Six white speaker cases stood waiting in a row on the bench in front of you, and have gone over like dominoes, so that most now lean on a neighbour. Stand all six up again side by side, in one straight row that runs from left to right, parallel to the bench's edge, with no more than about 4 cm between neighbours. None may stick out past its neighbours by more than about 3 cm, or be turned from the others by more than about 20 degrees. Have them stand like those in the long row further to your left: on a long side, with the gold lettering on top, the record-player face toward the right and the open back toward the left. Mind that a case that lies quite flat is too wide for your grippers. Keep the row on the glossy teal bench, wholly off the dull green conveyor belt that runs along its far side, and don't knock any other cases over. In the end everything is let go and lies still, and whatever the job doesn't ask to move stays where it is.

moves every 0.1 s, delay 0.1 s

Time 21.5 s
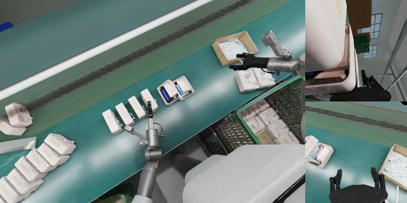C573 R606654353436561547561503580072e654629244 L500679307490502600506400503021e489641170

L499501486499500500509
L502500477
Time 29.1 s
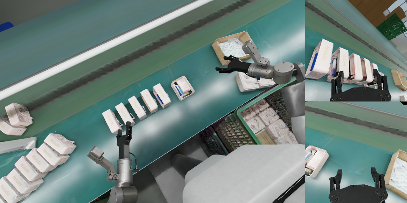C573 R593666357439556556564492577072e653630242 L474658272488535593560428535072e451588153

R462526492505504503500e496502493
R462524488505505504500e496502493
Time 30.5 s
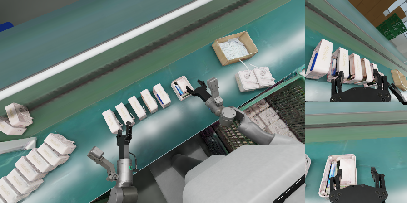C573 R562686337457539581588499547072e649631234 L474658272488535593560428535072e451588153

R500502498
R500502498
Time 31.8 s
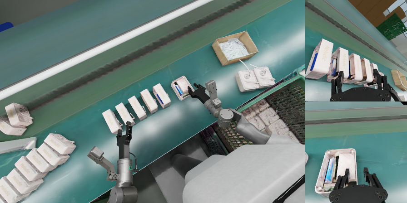C573 R562693337457540581588500547028e647633235 L474658272488535593560428535072e451588153

R499503502501500500483
R499501501500500500479
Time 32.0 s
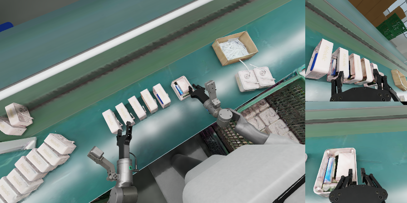C573 R562694337457540581588500547013e647633235 L474658272488535593560428535072e451588153

R499500501500500500487
R499499502
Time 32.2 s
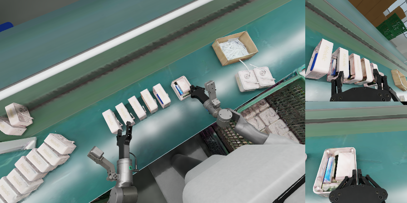C573 R562694337457540581588500547003e646633235 L474658272488535593560428535072e451588153

R499499502
R498497501501500499500
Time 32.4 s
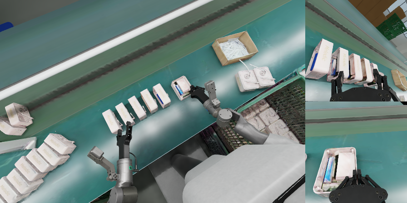C573 R562694337457540581588500547002e646633235 L474658272488535593560428535072e451588153

R497496500502500498500
R495492499504499494498
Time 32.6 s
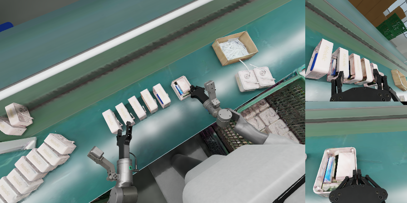C573 R562693337458540582588498547002e646633235 L474658272488535593560428535072e451588153

R493488498506499491498
R490485496508499487498
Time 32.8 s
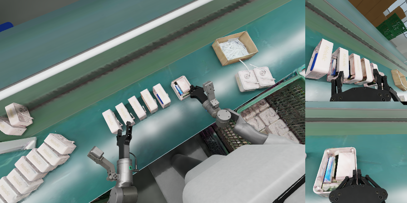C573 R561692336460539582588492547002e646633235 L474658272488535593560428535072e451588153

R488484495509500485498
R486484495509500484498
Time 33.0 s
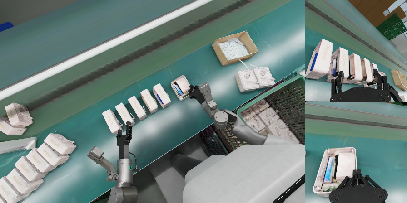C573 R560689335464539585586479546002e645634235 L474658272488535593560428535072e451588153

R486485495509499483498
R485485494509499483498
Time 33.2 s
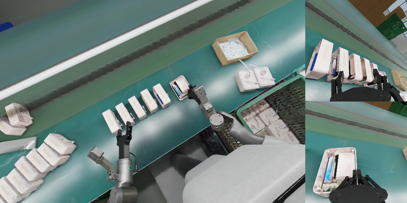C573 R557687334469537587582465544002e643635236 L474658272488535593560428535072e451588153

R485486493510500484498
R484487493510500484498
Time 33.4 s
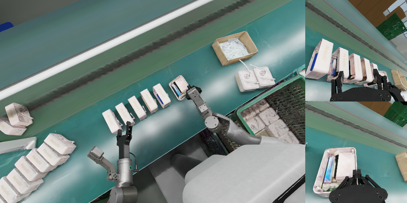C573 R554683333474534591575448541002e640637236 L474658272488535593560428535072e451588153

R483489494510499483498
R482490496510498483498
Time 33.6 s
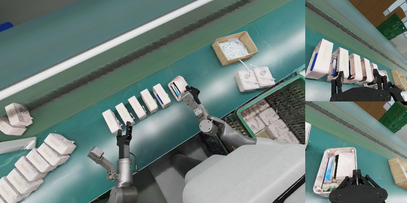C573 R552682331477531592569439538002e638638237 L474658272488535593560428535072e451588153

R482491497510498483498
R482492497510498483498
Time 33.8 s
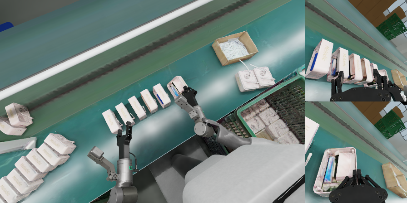C573 R549680330480528594560428534002e635640239 L474658272488535593560428535072e451588153

R482494497510498483498
R481496497511498482498
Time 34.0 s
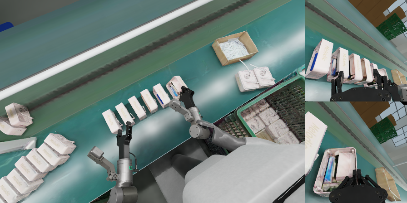C573 R546679330482523596550418529002e631641240 L474658272488535593560428535072e451588153

R481497496511498482498
R481499495511498483498
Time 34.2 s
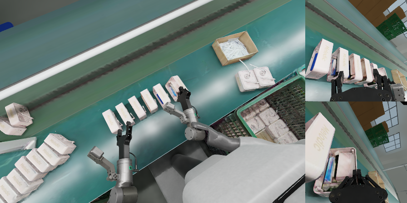C573 R541678328484517597534408521002e626643243 L474658272488535593560428535072e451588153

R482501495511498483498
R485502495509498485498
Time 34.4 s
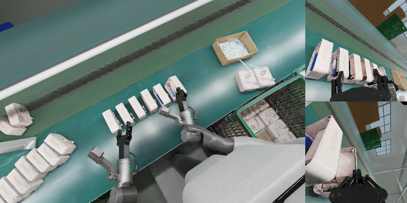C573 R538679327484511598522403514002e622644244 L474658272488535593560428535072e451588153

R487503495508499487498
R491502496507500490498
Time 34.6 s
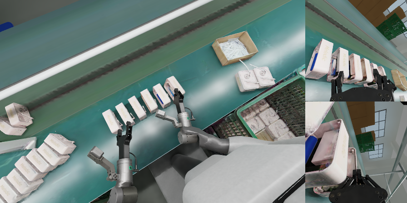C573 R536679326484506599513401508002e619645245 L474658272488535593560428535072e451588153

R494502498505500492498
R497501500503500496498
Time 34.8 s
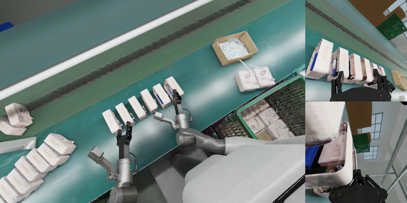C573 R534680325485504599508400505002e617645245 L474658272488535593560428535072e451588153

hold
hold
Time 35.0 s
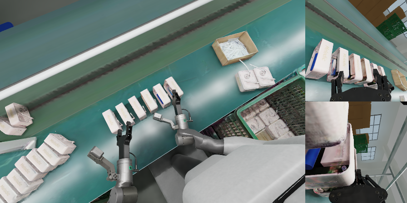C573 R534680325485503599506400504002e616645245 L474658272488535593560428535072e451588153

hold
hold
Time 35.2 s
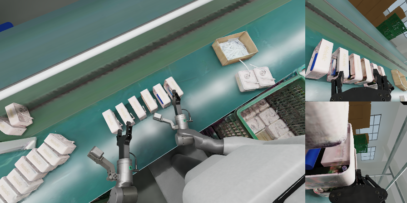C573 R534680325485503599506400503002e616645245 L474658272488535593560428535072e451588153

R499500501500500500515
R499500501500500500515
R498499496500498500525
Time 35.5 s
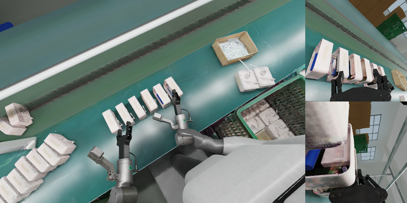C573 R534680325485503599506400504009e616645246 L474658272488535593560428535072e451588153

R497500492500496500516
R496500487501490500509
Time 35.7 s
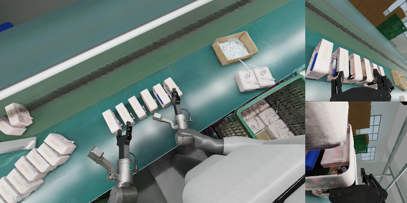C573 R533680325483503599506400504024e617645246 L474658272488535593560428535072e451588153

R496500483501486500500
R498497484501484501500e533493508
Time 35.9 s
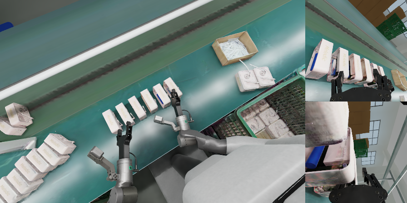C573 R532680322473502596506400503029e622644248 L474658272488535593560428535072e451588153

R496494486501483502500
R498482492498488504500
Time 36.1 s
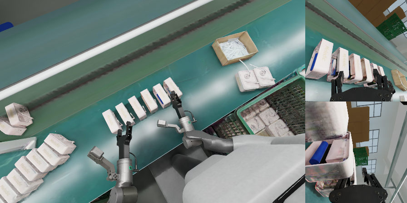C573 R531678319461500592507400504029e629642250 L474658272488535593560428535072e451588153

R497468496496492507500
R499457500494497513540
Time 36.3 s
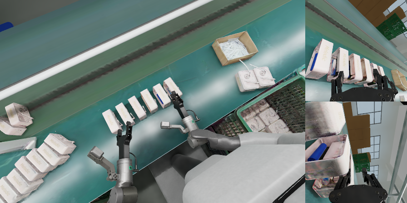C573 R531672319456501590512401507029e634641253 L474658272488535593560428535072e451588153

R503457503491501516540e515494493
R511464509489503516530e515494488
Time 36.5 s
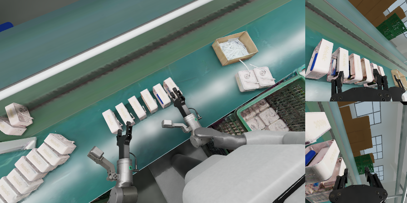C573 R531665319456501590520403511051e637639253 L474658272488535593560428535072e451588153

R519473513488504515511
R522484513490504512500
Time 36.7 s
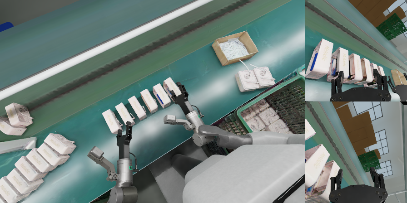C573 R534657322458505591534408521071e640638250 L474658272488535593560428535072e451588153

R520491511492503510500
R512498506496501505500
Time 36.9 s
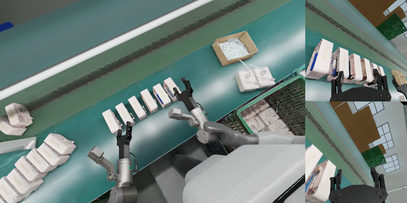C573 R538655324460508591542413526071e643637249 L474658272488535593560428535072e451588153

R504500501
hold
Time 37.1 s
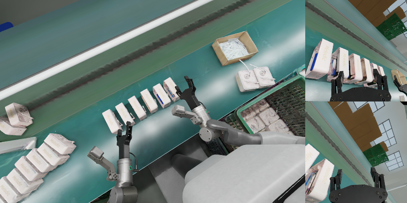C573 R539655325460507591543413526071e644636249 L474658272488535593560428535072e451588153

hold
hold
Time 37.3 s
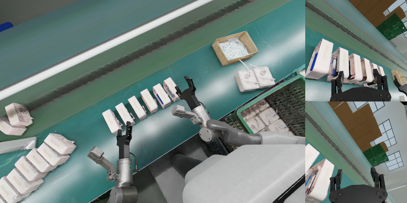C573 R539655325460507591543413526071e644636249 L474658272488535593560428535072e451588153

hold
hold
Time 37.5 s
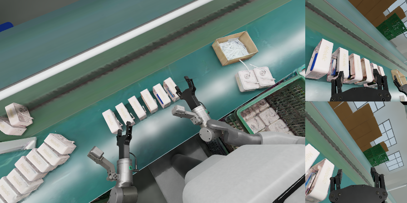C573 R539655325460507591543413526071e644636249 L474658272488535593560428535072e451588153

hold
hold
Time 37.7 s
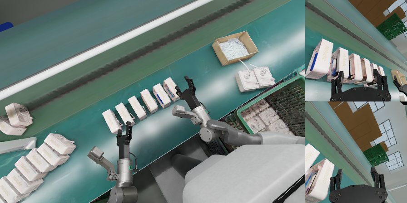C573 R539655325460507591543413526071e644636248 L474658272488535593560428535072e451588153

hold
hold
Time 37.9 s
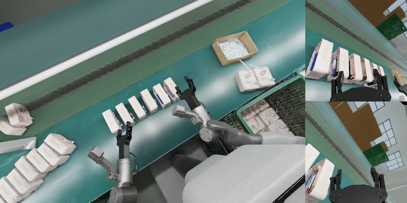C573 R539655325460508591543413526071e644636248 L474658272488535593560428535072e451588153

hold
hold
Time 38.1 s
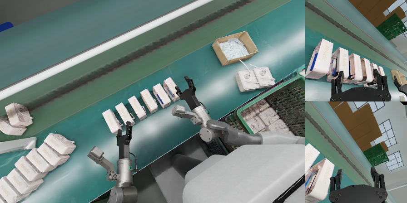C573 R539655325460508591543413526071e644636248 L474658272488535593560428535072e451588153

hold
hold
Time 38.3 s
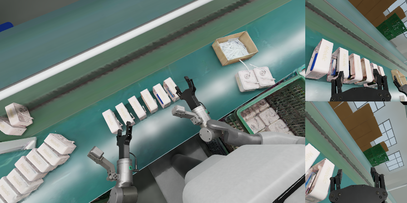C573 R539655325460508591543413526071e644636248 L474658272488535593560428535072e451588153

done
